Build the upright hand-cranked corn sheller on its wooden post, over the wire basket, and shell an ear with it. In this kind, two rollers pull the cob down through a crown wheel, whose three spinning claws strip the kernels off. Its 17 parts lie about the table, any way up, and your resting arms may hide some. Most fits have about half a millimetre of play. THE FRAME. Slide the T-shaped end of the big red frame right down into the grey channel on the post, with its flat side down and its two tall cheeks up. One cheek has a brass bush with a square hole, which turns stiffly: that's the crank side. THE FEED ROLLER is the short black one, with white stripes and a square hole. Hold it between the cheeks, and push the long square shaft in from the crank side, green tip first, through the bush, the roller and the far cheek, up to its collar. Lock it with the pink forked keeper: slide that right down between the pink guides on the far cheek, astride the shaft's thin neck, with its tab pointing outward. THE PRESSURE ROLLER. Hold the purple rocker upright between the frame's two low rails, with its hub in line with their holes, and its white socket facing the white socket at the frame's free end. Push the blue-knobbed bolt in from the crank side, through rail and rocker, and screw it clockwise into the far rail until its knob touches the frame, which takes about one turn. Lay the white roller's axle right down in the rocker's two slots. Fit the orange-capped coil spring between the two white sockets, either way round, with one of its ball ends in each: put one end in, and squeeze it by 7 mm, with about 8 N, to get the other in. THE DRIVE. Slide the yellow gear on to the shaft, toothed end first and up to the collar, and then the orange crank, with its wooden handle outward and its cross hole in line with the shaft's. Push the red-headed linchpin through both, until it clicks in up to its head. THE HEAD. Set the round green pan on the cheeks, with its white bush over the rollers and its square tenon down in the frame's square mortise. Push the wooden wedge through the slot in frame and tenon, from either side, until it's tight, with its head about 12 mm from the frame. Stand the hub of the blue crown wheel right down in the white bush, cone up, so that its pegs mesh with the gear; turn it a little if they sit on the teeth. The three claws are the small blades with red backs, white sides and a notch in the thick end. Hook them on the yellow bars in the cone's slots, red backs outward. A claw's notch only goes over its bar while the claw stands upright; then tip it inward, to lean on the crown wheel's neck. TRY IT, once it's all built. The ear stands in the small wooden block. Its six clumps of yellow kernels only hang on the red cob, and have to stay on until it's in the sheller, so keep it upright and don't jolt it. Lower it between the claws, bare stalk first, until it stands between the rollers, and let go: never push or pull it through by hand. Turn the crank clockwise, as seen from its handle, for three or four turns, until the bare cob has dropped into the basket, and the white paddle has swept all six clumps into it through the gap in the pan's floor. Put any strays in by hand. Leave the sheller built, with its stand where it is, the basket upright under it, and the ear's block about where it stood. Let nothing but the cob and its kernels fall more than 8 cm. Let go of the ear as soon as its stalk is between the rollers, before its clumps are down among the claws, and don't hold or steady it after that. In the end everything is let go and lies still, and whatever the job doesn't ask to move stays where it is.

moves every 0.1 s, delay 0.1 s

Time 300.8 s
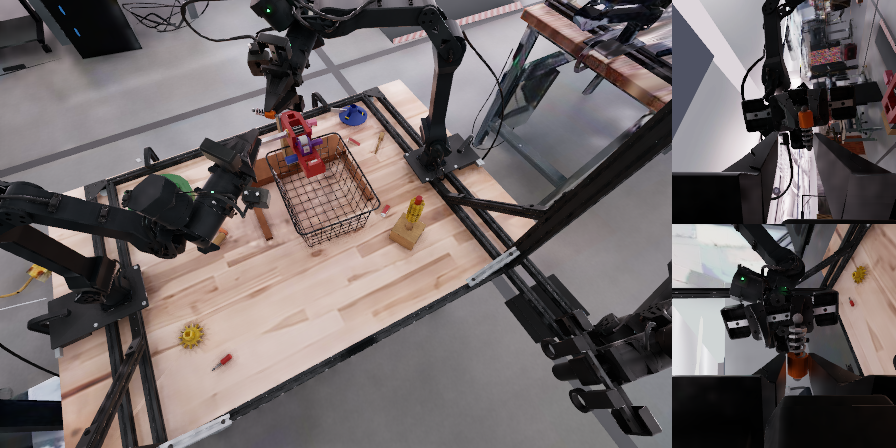C560 R470601370470525408506597524014 L465600357547480586491596528025

L506501484501513516500
L503505483501513516500
L500508483500513516500
L497511482499513516500
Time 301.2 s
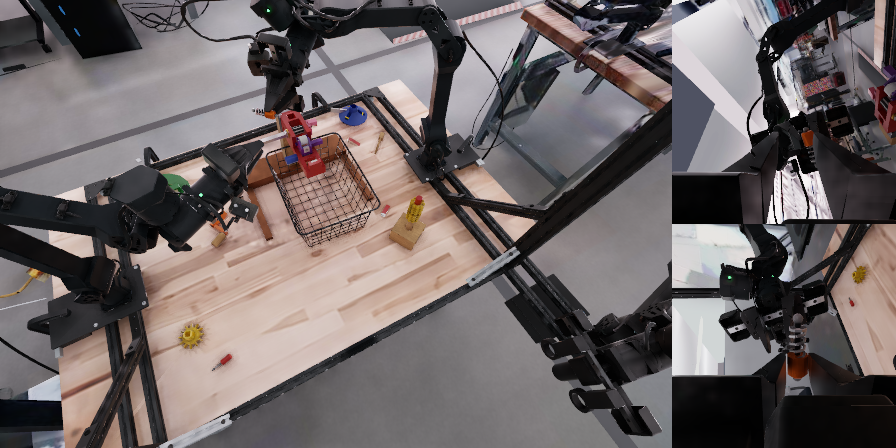C560 R470601370470525408506597524014 L467601350565492576475591532025

L495514482498513516500
L497516483497512516500
L499519484497512516500
L503522484496513516500
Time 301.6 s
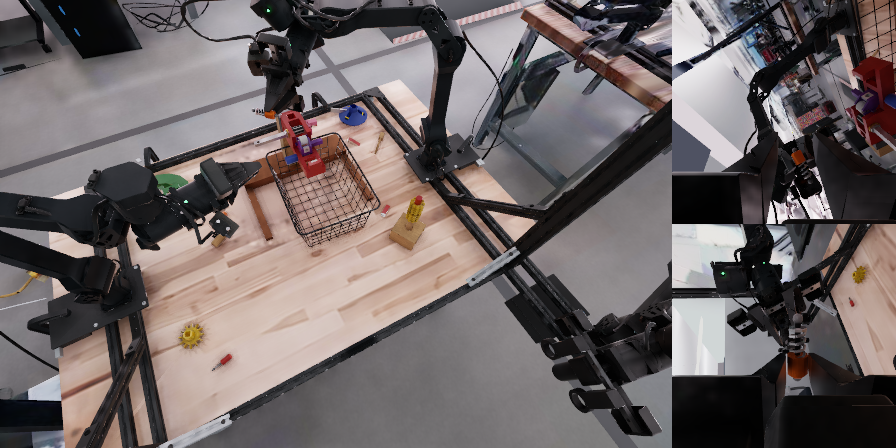C560 R470601370470525408506597524014 L466606344576508565462586534025

L504523484496513515500
L505524485494512515500
L505524485493511515500
L503525485493511516500
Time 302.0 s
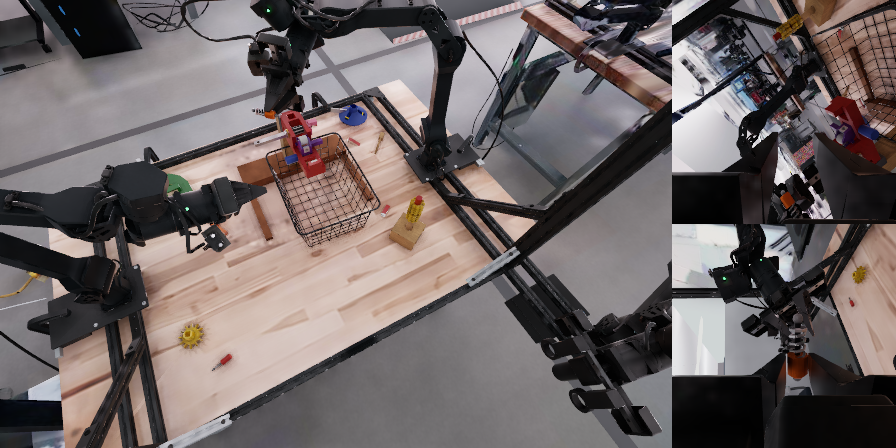C560 R470601370470525408506597524014 L467616337582531548449578536025

L501526485492511515500
L498525484491510515500
L496523483490510515500
L497514490494506509500
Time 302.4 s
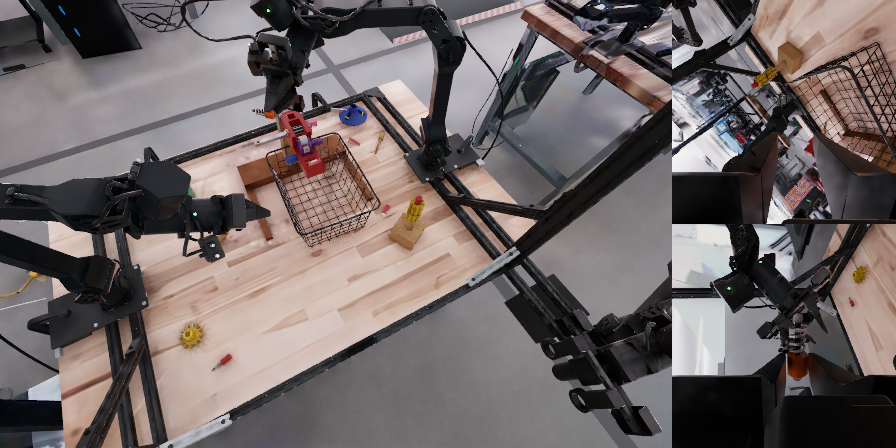C560 R470601370470525408506597524014 L467626331578553532438570535025

L495512491494505508500
L494513490494504509500
L494513488493505509500
L496507494496503505500
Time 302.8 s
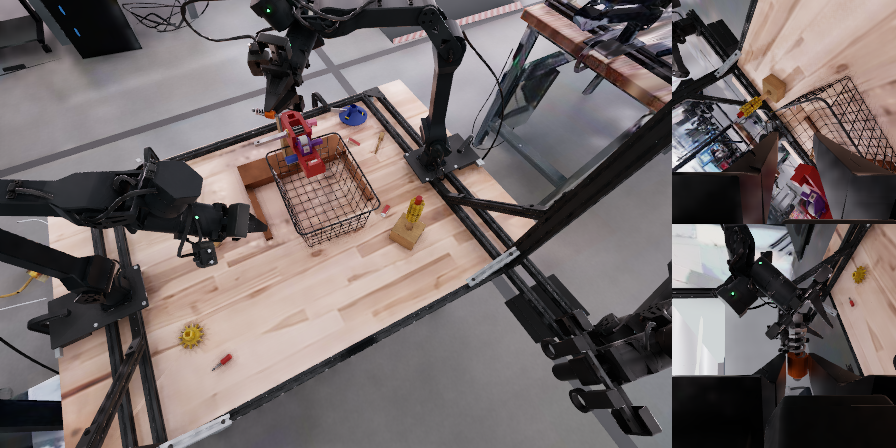C560 R470601370470525408506597524014 L465631328573564521433566534025

L496504495496502504500
L496506494496502505500
L496505495496502504500
L496504496497502503500
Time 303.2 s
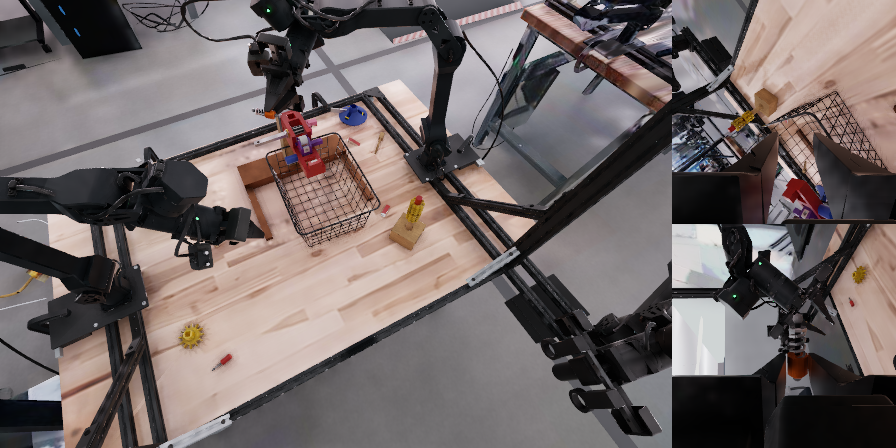C560 R470601370470525408506597524014 L463634325569571514429562532025

L497503496498502503500
L497503496498501503500
L498503496498501503500
L498503496498502503500
